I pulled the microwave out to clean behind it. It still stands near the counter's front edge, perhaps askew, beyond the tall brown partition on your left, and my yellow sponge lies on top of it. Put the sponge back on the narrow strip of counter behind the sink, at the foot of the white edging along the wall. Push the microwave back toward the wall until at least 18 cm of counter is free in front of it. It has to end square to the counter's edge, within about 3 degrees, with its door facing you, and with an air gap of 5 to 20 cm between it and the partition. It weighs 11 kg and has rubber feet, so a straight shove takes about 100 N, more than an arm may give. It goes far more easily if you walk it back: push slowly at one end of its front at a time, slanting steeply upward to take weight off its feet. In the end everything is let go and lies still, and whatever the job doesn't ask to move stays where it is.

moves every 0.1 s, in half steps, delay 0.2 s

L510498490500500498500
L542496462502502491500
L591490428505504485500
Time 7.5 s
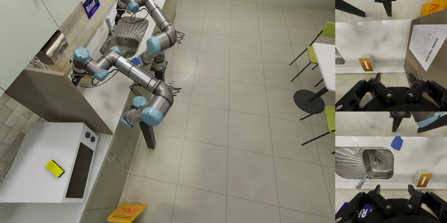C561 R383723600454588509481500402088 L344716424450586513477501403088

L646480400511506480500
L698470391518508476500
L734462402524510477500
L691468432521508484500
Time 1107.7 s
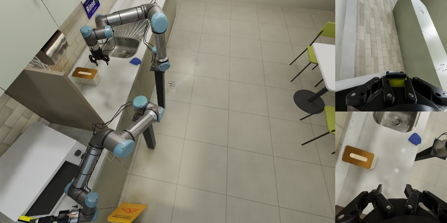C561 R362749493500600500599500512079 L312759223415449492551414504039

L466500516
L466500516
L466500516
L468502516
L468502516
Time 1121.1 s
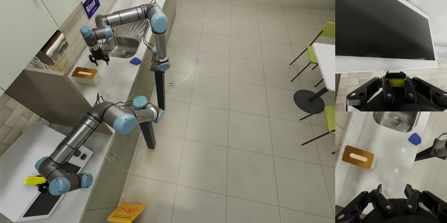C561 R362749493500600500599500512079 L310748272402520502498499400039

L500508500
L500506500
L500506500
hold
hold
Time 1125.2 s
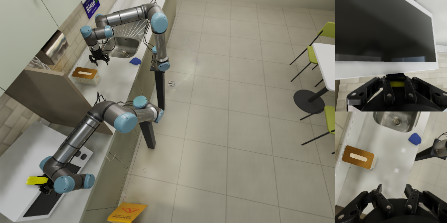C561 R362749493500600500599500512079 L310750272401514502498501400037

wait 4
L498494500
L498488500
L498480500
L498474500
L498478500
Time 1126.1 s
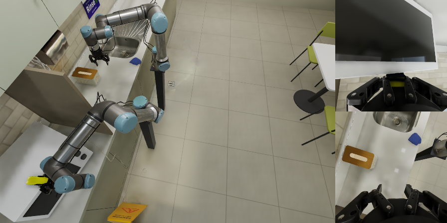C561 R362749493500600500599500512079 L311750272401514502498501400037

L498484500
L498490500
L498494500
L498496500
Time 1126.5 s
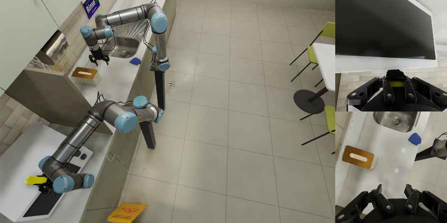C561 R362749493500600500599500512079 L311747272401514502498501400037

hold
hold
hold
hold
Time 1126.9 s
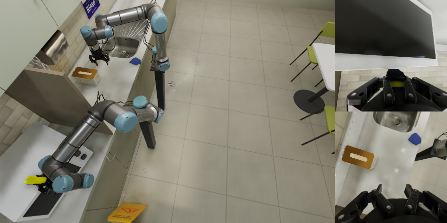C561 R362749493500600500599500512079 L310746272401514502498501400037

L511498496496500503490
L523494494495500507490
L523494494495500507490
L531492492496500509490
L535492494494500511490
L530494495496500509490
L535494494494502509490
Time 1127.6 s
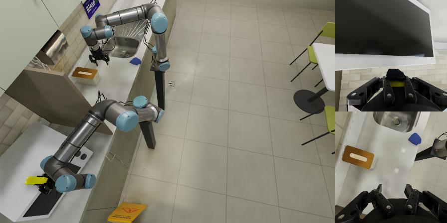C561 R362749493500600500599500512079 L313745272401511502498499400037

L538492495492502512490
L532494496494502509490
L536496495490502510490
L540496495488500512490
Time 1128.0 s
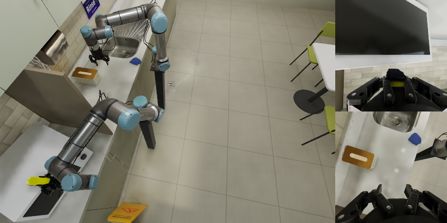C561 R362749493500600500599500512079 L317744271400507502498496400037

L532498496490500510490
L536502495488500510490
L538504495484500511490
L532504496487500508490
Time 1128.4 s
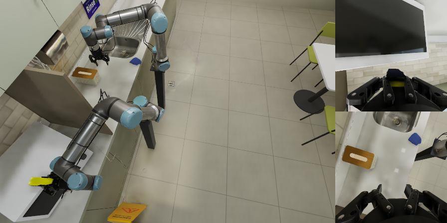C561 R362749493500600500599500512079 L320743270400503502497492400037

L536508495482500511490
L538512495478500514490
L530512497482500511490
L534514498478498512490
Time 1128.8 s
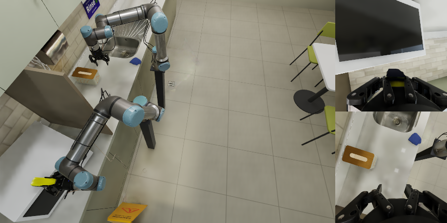C561 R362749493500600500599500512079 L324743270400498502498485401037

L536516499476498513490
L530514499479498510490
L533516502476498513490
L535518504474498513490
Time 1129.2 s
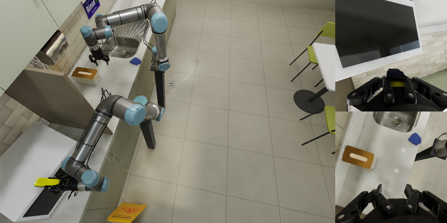C561 R362749493500600500599500512079 L328745269400493502500476403037

L529514505477498510490
L532516508476498513490
L534516510472498513490
L528514509477500510490
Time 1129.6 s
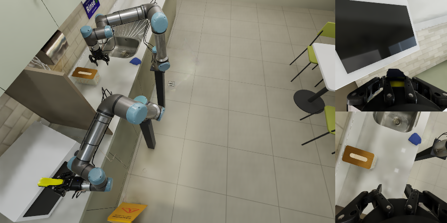C561 R362749493500600500599500512079 L332746270401488502502466406037

L533514512476498511490
L535514516474498511490
L529512513477498510490
L532510517474498511490
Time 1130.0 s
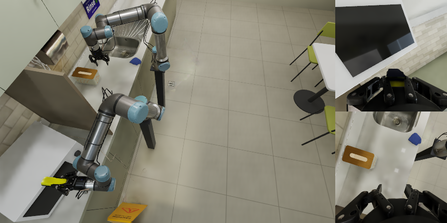C561 R362749493500600500599500512079 L335747270401484503504458409037

L532510521472498513490
L528508517477498510490
L530508521474498511490
L531506525472498511490
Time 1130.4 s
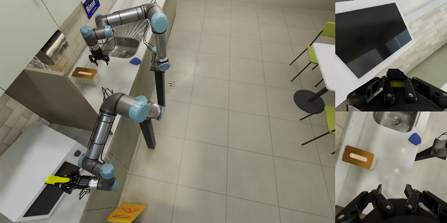C561 R362749493500600500599500512079 L338749272402480504507449414037

L526506520477500510490
L527504526474500511490
L529502527470498514490
L524502522476498511490
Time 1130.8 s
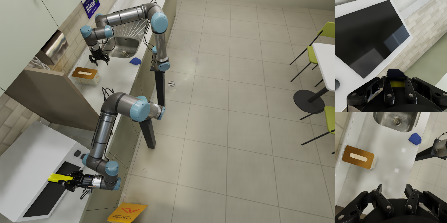C561 R362749493500600500599500512079 L342749275403475506511439421037

L525498526474498511490
L528496529470498514490
L523496524476498511490
L525500528474498513490
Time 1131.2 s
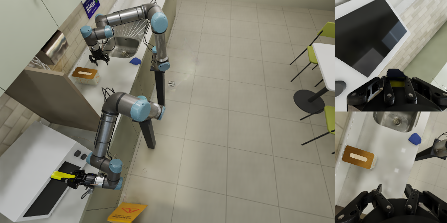C561 R362749493500600500599500512079 L345749278405471509514431429037

L526502530472498513490
L521504525477498510490
L523510526476498511490
L523516526476498513490
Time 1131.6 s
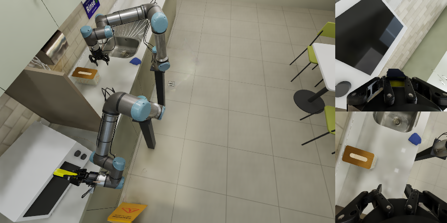C561 R362749493500600500599500512079 L348748281406467512519424437037

L520516521481498510490
L522520522481498510490
L523524524482498511490
L518520521485498509490
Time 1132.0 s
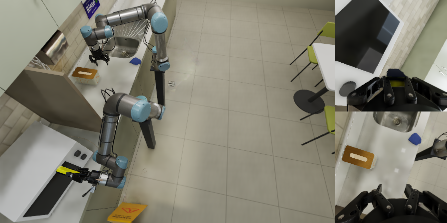C561 R362749493500600500599500512079 L350749284408464515523420445037

L520524523485500509490
L521526525483500509490
L518522521487500506490
L518524523487500508490
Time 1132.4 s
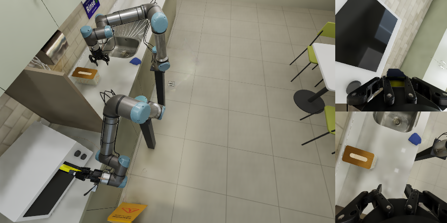C561 R362749493500600500599500512079 L352750287409461516526417451037

L521526525487498508490
L516522521489498508490
L518524523487498508490
L519526527487500508490
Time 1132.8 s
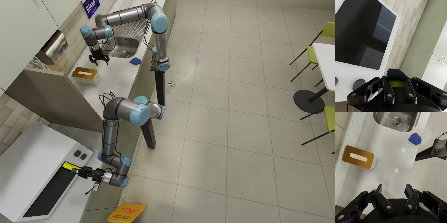C561 R362749493500600500599500512079 L354753290411459519530415456037

L516522521489500506490
L517522525489500506490
L519524527487500506490
L516520523489500506490
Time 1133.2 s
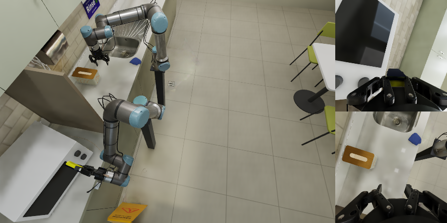C561 R362749493500600500599500512079 L356755292412457521532414461037

L517520527487500506490
L518522529485500509490
L515518524489500506490
L515518528487502506490
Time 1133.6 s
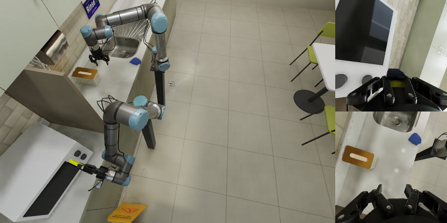C561 R362749493500600500599500512079 L358757296414456524535413466037

L516518532485502507490
L515514526489502506490
L516514532487502506490
L516514534487504506490
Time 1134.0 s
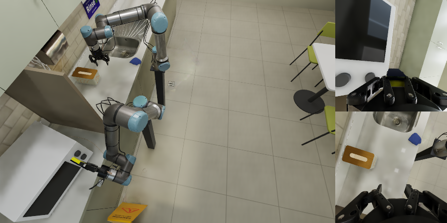C561 R362749493500600500599500512079 L359758299415455527537412470037

L513512528491504504490
L512514532491504504490
L512514534491506504490
L509514529492504503490
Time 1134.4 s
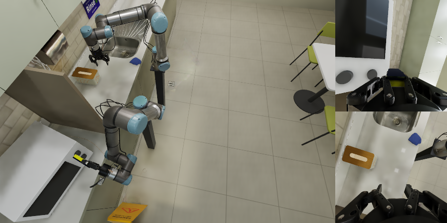C561 R362749493500600500599500512079 L361759303417454531540412475037

L510514531492506503490
L510514531492506503490
L509514529494506503490
L507516529494506501490
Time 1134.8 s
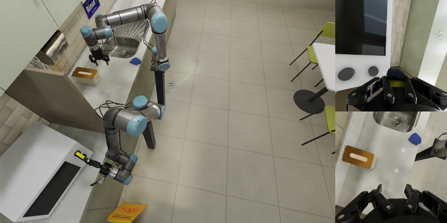C561 R362749493500600500599500512079 L363760307418454534541411478037

L507516527496506501490
L505516526496506501490
L504516524
L502518522
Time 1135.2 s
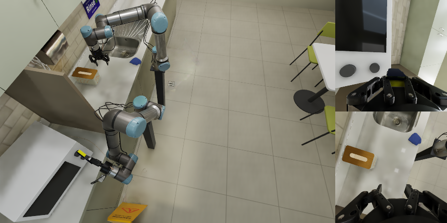C561 R362749493500600500599500512079 L363761310420454538541411479037

L501518518500504500490
L499518516
L499516514
L498516513
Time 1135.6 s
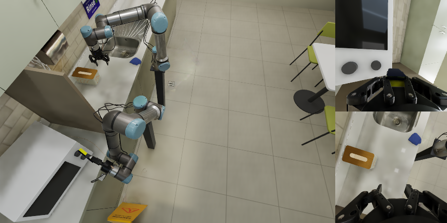C561 R362749493500600500599500512079 L364763312421454540541411479037

L498514511
L499512508502502498490
L498512509
L497510507
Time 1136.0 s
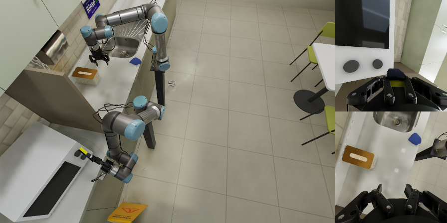C561 R362749493500600500599500512079 L364764314421454540541411479037

L495512507
L495510507
L495510507500502500490
L495510507
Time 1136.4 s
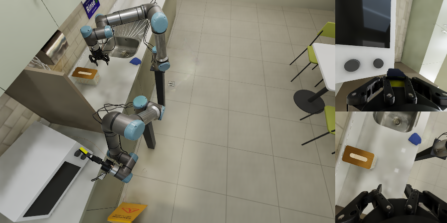C561 R362749493500600500599500512079 L363765315421454541540411478037

L495510507
L495508505
L495508505
L495508505
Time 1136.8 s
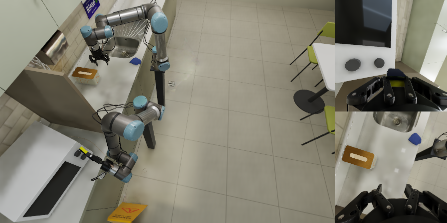C561 R362749493500600500599500512079 L363765316421454541540411478037

L497508505
L497508505
L497508505
L498508502
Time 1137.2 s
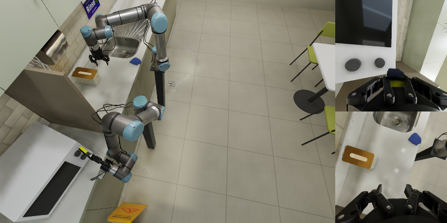C561 R362749493500600500599500512079 L362766316422454542540411478036

L498506502
L500506502
L500506500
L500506500
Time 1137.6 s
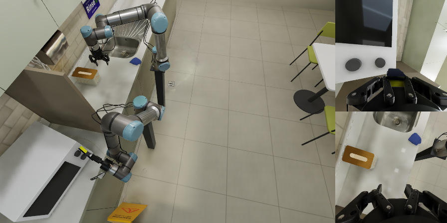C561 R362749493500600500599500512079 L362766317422454542540411478036

hold
hold
hold
hold
hold
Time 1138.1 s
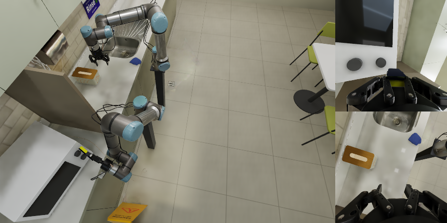C561 R362749493500600500599500512079 L362767317421454541540411478036

hold
L498500502
L497502505
L494504509
L494504509
L494504509
L496502509
L495502507
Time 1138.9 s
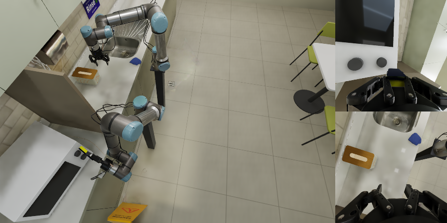C561 R362749493500600500599500512079 L361768317421454541540411478036

L495502507
L495500505
L495498505
L495498505
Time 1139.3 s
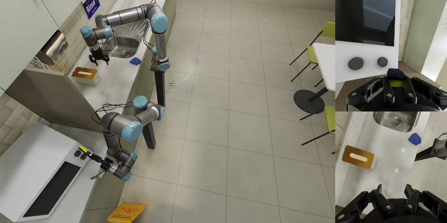C561 R362749493500600500599500512079 L361768318421454541540411478036

L494496503
L494496503
L494496503
L494494503
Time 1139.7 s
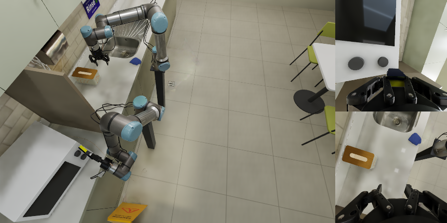C561 R362749493500600500599500512079 L360768319421454541540411478036

L494494503
L494494503
L496494503
L496496503
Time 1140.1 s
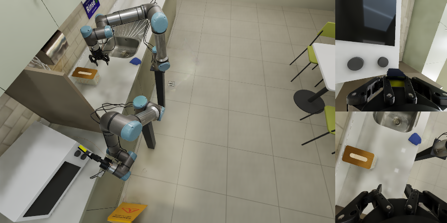C561 R362749493500600500599500512079 L359768319421454541540411478036

L496496503
L494496503
L494496503
L494496503
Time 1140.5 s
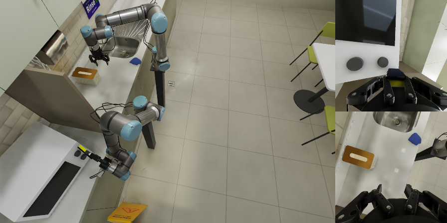C561 R362749493500600500599500512079 L359768319421454541540411478036

L494496503
L496496503
hold
hold
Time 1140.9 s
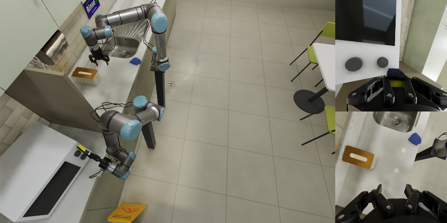C561 R362749493500600500599500512079 L358767320421454541540411478036

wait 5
L498500500
hold
L496500501
hold
L496498501
L496498501
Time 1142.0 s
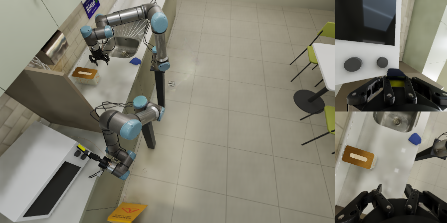C561 R362749493500600500599500512079 L358767320421454542540411478036

hold
hold
hold
hold
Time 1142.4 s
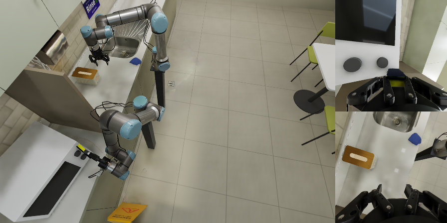C561 R362749493500600500599500512079 L357767320421454541540411478036

hold
L498498502
L496498503
L496498503
L496498503
L494498503
L495498505
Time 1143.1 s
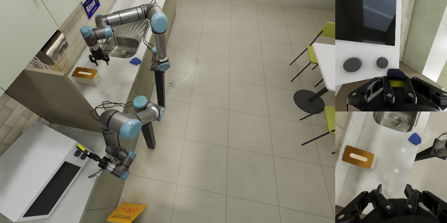C561 R362749493500600500599500512079 L357767320421454541540411478036

L495496505
L495496505
L495496505
L495498505
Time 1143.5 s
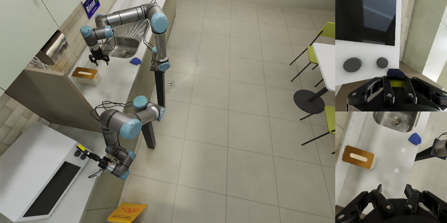C561 R362749493500600500599500512079 L357767320421454541540411478036

L495498505
L494498503
L494498503
L494498503
L494498503
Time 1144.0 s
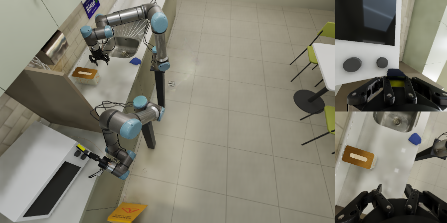C561 R362749493500600500599500512079 L357767320421454541540411478036

L495498505
L495498505
L495498505
L495498505
L494498503
L495498505
L495496505
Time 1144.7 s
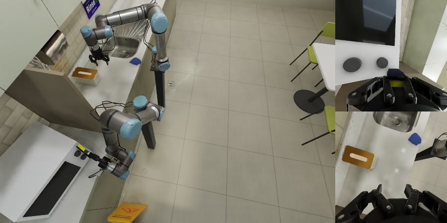C561 R362749493500600500599500512079 L357767320421454541540411478036

L495496505
L495496505
L495494505
L495494507
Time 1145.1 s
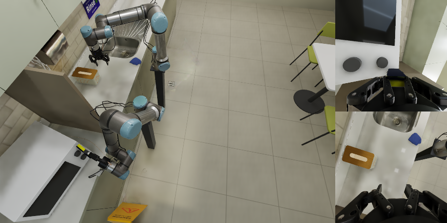C561 R362749493500600500599500512079 L357767320421454541540411478036

L495494507
L495494507
L495494507
L495496507
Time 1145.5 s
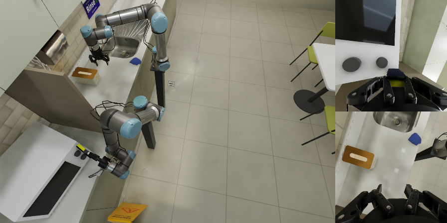C561 R362749493500600500599500512079 L357766320421454541540411478036

L495496505
L495498505
L495498505
L495498505
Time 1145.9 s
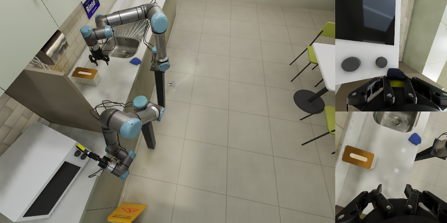C561 R362749493500600500599500512079 L357766320421454541540411478036

L495498505
L494500503
L494500503
L494500503
